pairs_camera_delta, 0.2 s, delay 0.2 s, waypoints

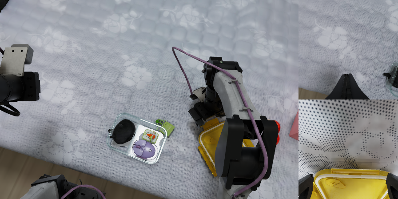R 212 72 801, 9 61 79, 90 -39 21, 85. L -303 -38 596, 3 -11 99, 100 0 -3, 0. Camera 806, 0 -38 -92

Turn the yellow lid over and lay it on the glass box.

R: position x=+9 y=+0 z=+8 rotation rx=+3.6 ry=+0.4 rz=+0.7 grip=+1 | L: position x=+0 y=+0 z=+1 rotation rx=+0.0 ry=-0.1 rz=+0.0
